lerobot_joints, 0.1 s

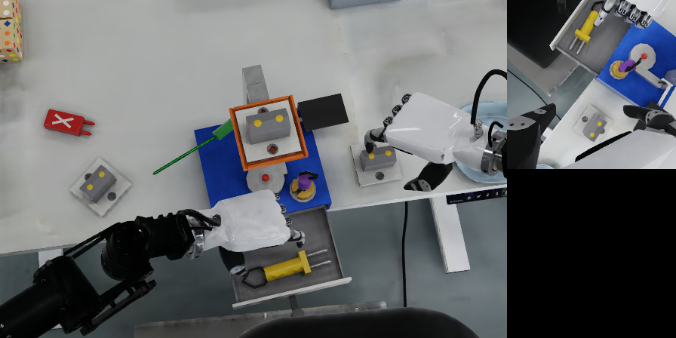R joints 85 -56 -23 95 -86 -11 17, 376 -163 223, -20 39 -90, 71 69 14, 64, tips -14 103 193, -14 190 200, -26 128 150, -48 134 144, -69 139 137. L joints -37 22 -23 -88 133 -13 -17, 281 -4 91, -47 -33 -82, 41 -90 13, 83, tips 56 104 193, 57 206 200, 60 136 146, 80 139 136, 101 145 128. Camera 95 35 1181, 29 -1 -96, -5 -100 0
{"right_j1.pos": 85.4, "right_j2.pos": -55.6, "right_j3.pos": -23.4, "right_j4.pos": 94.8, "right_j5.pos": -86.2, "right_j6.pos": -11.0, "right_j7.pos": 16.8, "right_grip.pos": 66, "right_thumb_x.pos": -14.5, "right_thumb_y.pos": 103.5, "right_thumb_z.pos": 193.2, "right_index_x.pos": -13.8, "right_index_y.pos": 189.9, "right_index_z.pos": 200.0, "right_middle_x.pos": -26.3, "right_middle_y.pos": 127.7, "right_middle_z.pos": 149.8, "right_ring_x.pos": -47.8, "right_ring_y.pos": 134.2, "right_ring_z.pos": 143.6, "right_little_x.pos": -68.8, "right_little_y.pos": 139.5, "right_little_z.pos": 137.5, "left_j1.pos": -37.2, "left_j2.pos": 21.6, "left_j3.pos": -23.4, "left_j4.pos": -87.6, "left_j5.pos": 133.5, "left_j6.pos": -12.6, "left_j7.pos": -17.2, "left_grip.pos": 86, "left_thumb_x.pos": 56.4, "left_thumb_y.pos": 104.0, "left_thumb_z.pos": 193.2, "left_index_x.pos": 56.9, "left_index_y.pos": 206.4, "left_index_z.pos": 199.6, "left_middle_x.pos": 59.8, "left_middle_y.pos": 135.5, "left_middle_z.pos": 146.3, "left_ring_x.pos": 79.8, "left_ring_y.pos": 139.4, "left_ring_z.pos": 136.4, "left_little_x.pos": 100.7, "left_little_y.pos": 144.7, "left_little_z.pos": 128.5}

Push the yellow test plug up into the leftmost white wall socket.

{"right_j1.pos": 85.4, "right_j2.pos": -55.6, "right_j3.pos": -23.4, "right_j4.pos": 94.7, "right_j5.pos": -86.1, "right_j6.pos": -11.0, "right_j7.pos": 16.8, "right_grip.pos": 72, "right_thumb_x.pos": -14.5, "right_thumb_y.pos": 103.6, "right_thumb_z.pos": 193.2, "right_index_x.pos": -13.9, "right_index_y.pos": 189.0, "right_index_z.pos": 200.2, "right_middle_x.pos": -26.3, "right_middle_y.pos": 127.7, "right_middle_z.pos": 149.8, "right_ring_x.pos": -47.8, "right_ring_y.pos": 134.2, "right_ring_z.pos": 143.6, "right_little_x.pos": -68.8, "right_little_y.pos": 139.5, "right_little_z.pos": 137.5, "left_j1.pos": -41.7, "left_j2.pos": 21.0, "left_j3.pos": -17.4, "left_j4.pos": -86.6, "left_j5.pos": 132.2, "left_j6.pos": -10.9, "left_j7.pos": -14.8, "left_grip.pos": 89, "left_thumb_x.pos": 56.4, "left_thumb_y.pos": 104.1, "left_thumb_z.pos": 193.2, "left_index_x.pos": 57.1, "left_index_y.pos": 205.7, "left_index_z.pos": 199.8, "left_middle_x.pos": 59.8, "left_middle_y.pos": 135.5, "left_middle_z.pos": 146.3, "left_ring_x.pos": 79.8, "left_ring_y.pos": 139.4, "left_ring_z.pos": 136.4, "left_little_x.pos": 100.7, "left_little_y.pos": 144.7, "left_little_z.pos": 128.5}
